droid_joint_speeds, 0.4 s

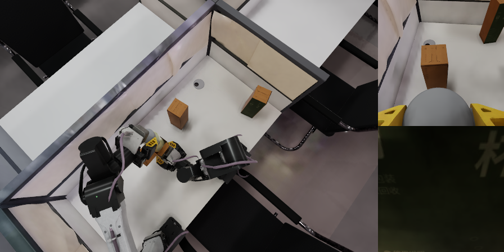R joints 62 98 8 66 54 20, 245 -52 72, 96 10 -25, 10 -99 0, 66. L joints -28 86 95 -55 46 36, 269 -45 351, 9 -86 -50, -99 -11 1, 45. Camera 75 -30 1009, 17 -19 -97, -74 -67 0

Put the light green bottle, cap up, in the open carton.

[0.00, 0.00, 0.00, 0.00, 0.00, 0.00, 0.33, -0.02, -0.08, -0.47, 0.37, -0.02, 0.00, 0.63]
